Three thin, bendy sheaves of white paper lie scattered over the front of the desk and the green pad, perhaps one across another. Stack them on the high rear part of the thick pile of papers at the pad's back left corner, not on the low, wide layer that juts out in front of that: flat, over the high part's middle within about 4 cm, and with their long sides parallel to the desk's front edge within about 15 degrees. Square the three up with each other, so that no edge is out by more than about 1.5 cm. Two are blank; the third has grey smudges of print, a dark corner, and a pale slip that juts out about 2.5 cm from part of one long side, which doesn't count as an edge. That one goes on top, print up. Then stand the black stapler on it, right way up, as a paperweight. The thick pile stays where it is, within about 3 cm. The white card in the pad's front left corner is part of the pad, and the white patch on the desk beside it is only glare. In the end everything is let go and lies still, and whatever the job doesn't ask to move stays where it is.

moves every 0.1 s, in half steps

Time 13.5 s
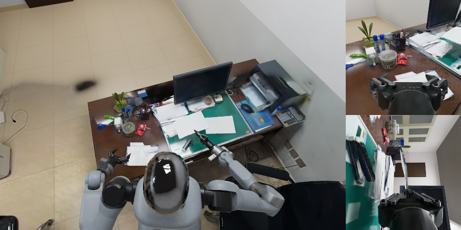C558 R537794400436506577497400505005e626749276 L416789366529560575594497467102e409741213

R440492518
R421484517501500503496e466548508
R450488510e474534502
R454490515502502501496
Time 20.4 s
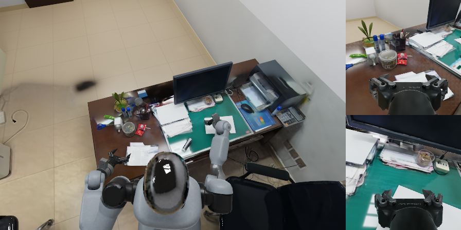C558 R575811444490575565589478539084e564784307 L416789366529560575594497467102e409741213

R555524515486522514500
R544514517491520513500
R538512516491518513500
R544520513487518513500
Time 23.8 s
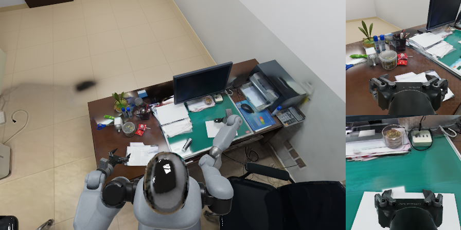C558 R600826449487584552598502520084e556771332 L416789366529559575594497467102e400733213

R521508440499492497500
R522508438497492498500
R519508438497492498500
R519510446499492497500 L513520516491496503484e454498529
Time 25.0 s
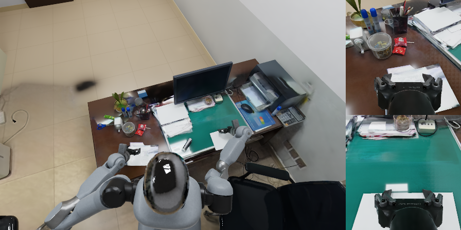C558 R605826428481584551595503532084e566781314 L428809379516580558598497478086e369740254

R508478488509500501500 L522548529486496507500e472512614
R507464486517500504500 L520554528487496506500
R511470481517500504500 L517548526488496504500
R502482489511500502500e516510465 L508530513491496503500e492500559
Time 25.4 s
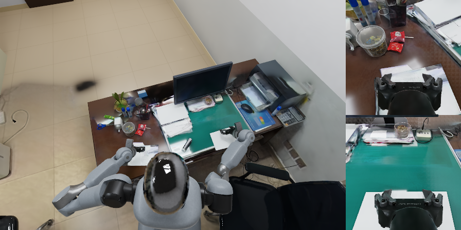C558 R606819425479578559595502532084e566783308 L434819385512586550598497481086e367746275

R503484485508500503500e523510458 L502524511495498504500e492496548
R508482477509498501500 L503528509495498504500
R513480477509500501500 L504528508493496503500
R508482481507500500500 L503522507494496501500e498498535
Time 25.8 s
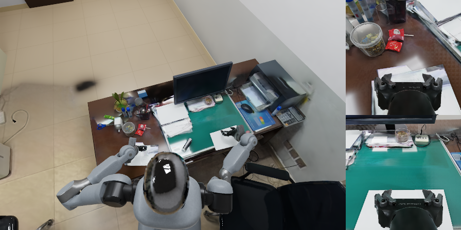C558 R608816421478574563595501532084e569784302 L436824387510587548598498483086e368748281

R503486488506500502500e522504464 L500518507e490482537
R501490488506500502500e527504463 L494516506
R508496484 L497514501496498502500
R502492489504498501500 L497514501e493488529
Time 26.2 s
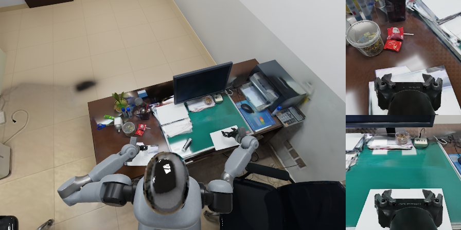C558 R608814419477571566595501532084e572785296 L437827388509588546599498483086e368748286

R503488492 L498512503496498502500e488478535
R505492489504500501500e519500474 L493514503
R502492494e523500472 L494508501
R503502492 L494506498e493484514
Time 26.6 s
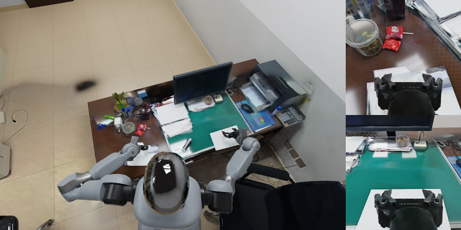C558 R609812418476569568595501532084e574785293 L438828389509589545599499483086e367746290

L494504498e491484513
L489504498
L493504496
L492502497
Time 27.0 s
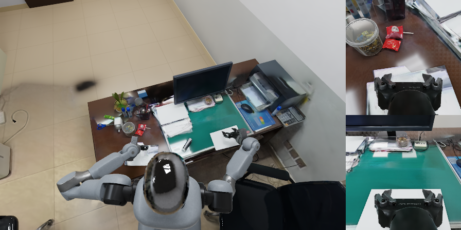C558 R609812418476569568595501532084e574785292 L437828389508589545599499483086e366744292

L494500498
hold
hold
hold
hold
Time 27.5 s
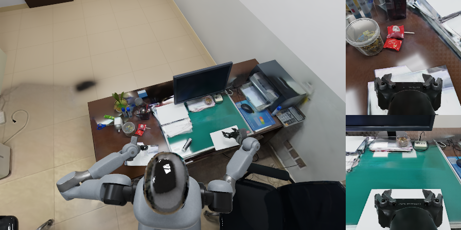C558 R609812418476570568595501532084e574785291 L437828389508589545599499484086e366744292

R502500489510492492460
R507502478521486483460
R511508469523486479460
R504508469523484479468e511502426 Le488472526
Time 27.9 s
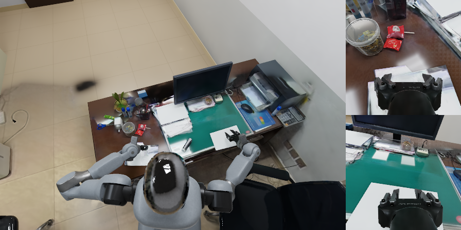C558 R609811414477561576590484540037e573786284 L437828389508589545599499484086e366743292

R506504470524484478479e519498424 Le487466530
R509512465521482476490
R507508468523484479500
R511506469523486479500
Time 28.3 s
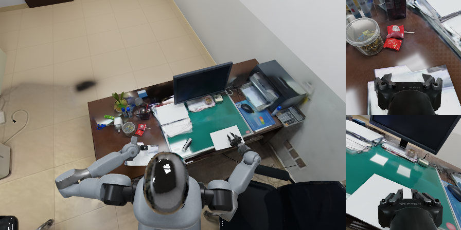C558 R609811407476550583579460546022e575786272 L437828389508589545599499484086e364740295

R509510468523484479500e518490447 Le491474525
R508510469523484479500e526486450 Le491472525
R510518463520484477500
R507516464521484480500
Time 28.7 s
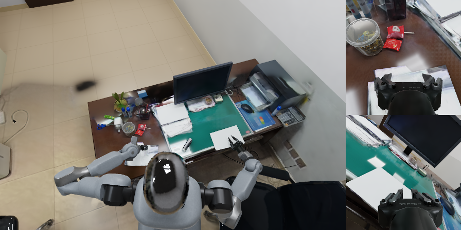C558 R610811400473538589565440546022e578784263 L437828389508589545599499484086e364737298

R512516465522484481500
R514516464523484479500 Le495482518
R514518464522484478500e555468460 L502504526e503494528
R514516464522486478500e685374414 L506506549
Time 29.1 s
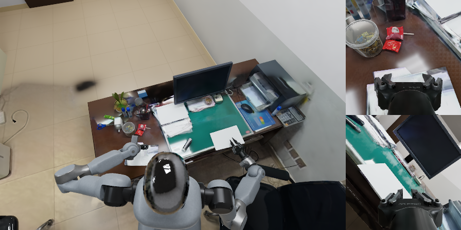C558 R612811394468524592551422538022e587778258 L438829392508589545599499483086e364737300

R506526458520482477500 L505510554500502500500
R495536446519476474500e746278513 L503514550
R500544428523474469500e704296566 L498522535
R513544415525472466500e644346579 L498528518e507496526
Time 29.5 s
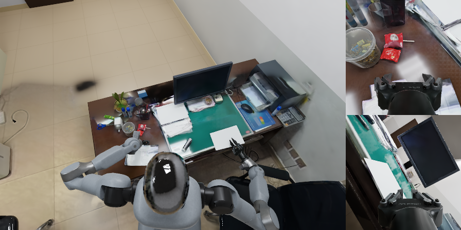C558 R610813392462515591538412530022e617756256 L439832400509589545598499482086e367742305

R527538410529472464500e591402580 L496526502e499484523
R532530416532472463500e545454569 L493516500
R528534437531474465500e509506566 L494508491
R520540463527478470500e485540569 L494502484
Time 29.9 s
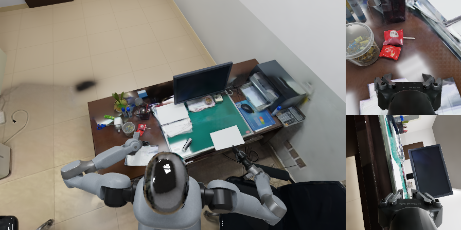C558 R612819378448505586513402514022e624749268 L439835399509589545598499483086e367740306

R513542499522486478500 L491502463499496502500
R506540516519488482500 L492502447499492502500e483472489
R503528531513494487500 L498502438500492500500e484472487
R501520542508498491500 L497504436500492500500
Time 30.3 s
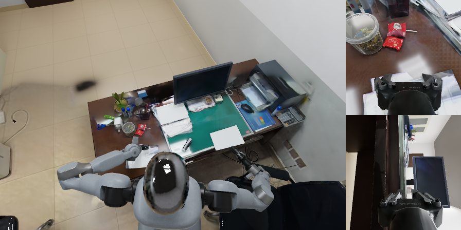C558 R612826380442501581501400502022e618759282 L437834390506588546599500489086e364736303

R492510545505498496500 L498504434498492499500
R488506550 L499504432497492501500
R492500533 L499506432497490501500
R496500517 L501508431496492499500
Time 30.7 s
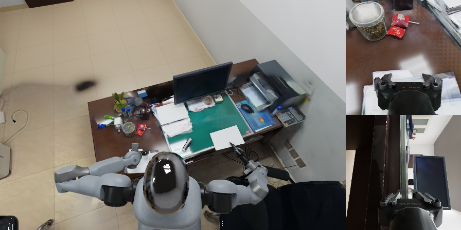C558 R611827388441500581500400500022e615761290 L436834379503588547600499496086e363734300

R498504506498500499478 L501506431497492501500
R498502503498500499478 L501506431497490501500
R497498501500500500488 L502500453
R498502499e506492506 L501490481500500500500e496496488
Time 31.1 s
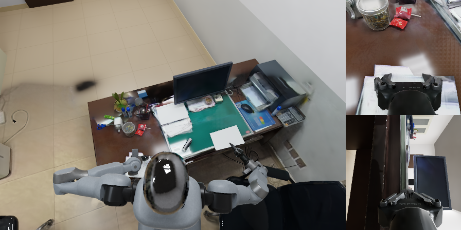C558 R610827388442501581499400500004e616760289 L436833369500588547600499501086e362733297

R500482500e524476485 L497470486513500502500e490484479
R497462498 L497452479524500499500
R498444499 L503444449527500499500
R496444499 L503440430529500500500
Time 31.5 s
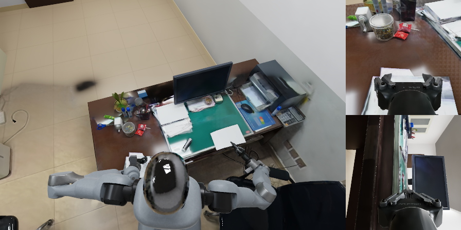C558 R611821388442502581498400502004e621755284 L435823366499579562600500501086e359729292

R494464501 L509470446513500499500
R496488499 L505498474
hold
hold
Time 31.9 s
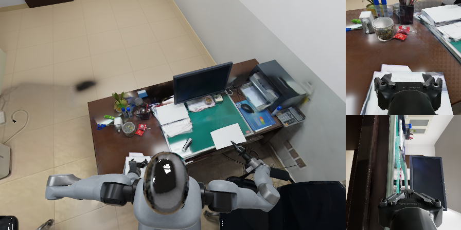C558 R610817388441502581498400501004e623752281 L436819360500575566600500501086e359727291

hold
hold
hold
hold
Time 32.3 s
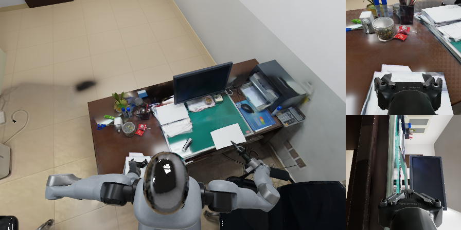C558 R610817388441501581499400501004e624752281 L436819360500575566600500501086e359727291

hold
hold
R481476507
R463454512
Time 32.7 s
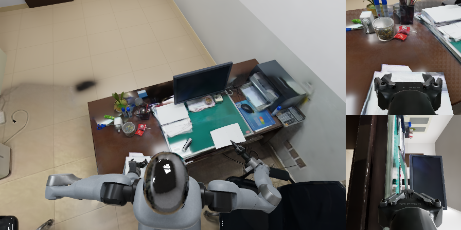C558 R608815389442502582499400501004e625749279 L436819360499575566600500501086e359727291

R449438512
R462460506
R459464504499496502497
R456458509e523452494
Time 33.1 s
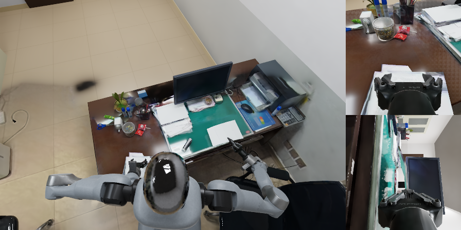C558 R601806391442502581499400502004e629742274 L436819360499575566600500501086e359727291

R445444511e525448495
R459468504
R453480505
R443482510498498499497
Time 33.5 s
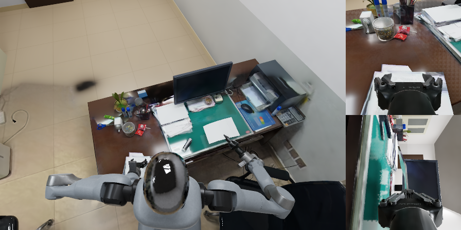C558 R591800394441503581499400502004e632736273 L436819360499575566600500501086e359727291

R429472513
R429478513
R427486512499496502497
R425488512
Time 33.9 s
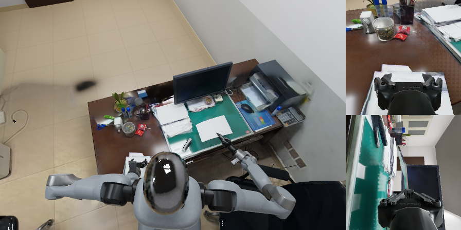C558 R578797396440504580498400504004e632735273 L436819360499575566600500501086e359727291

R450488510
R448490509
R438492514
R422486513501496503497
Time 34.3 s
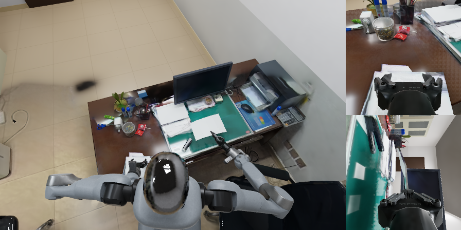C558 R566796399440504580498400504004e631738273 L436819360499575566600500501086e359727291

R448488509
R450490510
R438494514
R422488513500498500497
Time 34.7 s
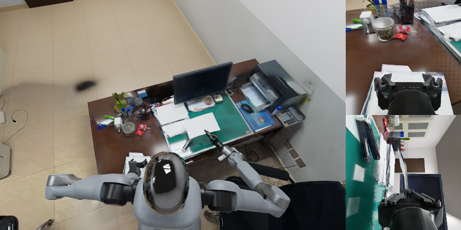C558 R557795401439504579498400504004e630741275 L436819360499575566600500501086e359727291

R450490507
R450486507
R438492514500498500497
R420486512e474544507
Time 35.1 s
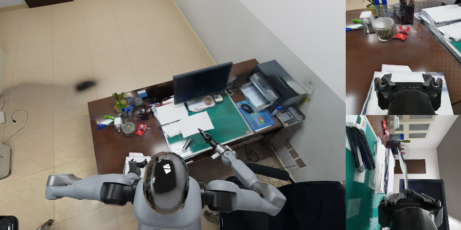C558 R543793403438505579497400505004e627746277 L436819360499575566600500501086e359727291

R448488509e480532501
R451488508501498503497
R441492513
R425486515
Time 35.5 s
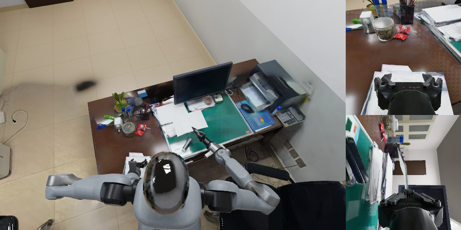C558 R534792405438505578498400505004e623752278 L436819360499575566600500501086e359727291

R448488509
R450492510500498500497
R440496518
R426490518499498502497
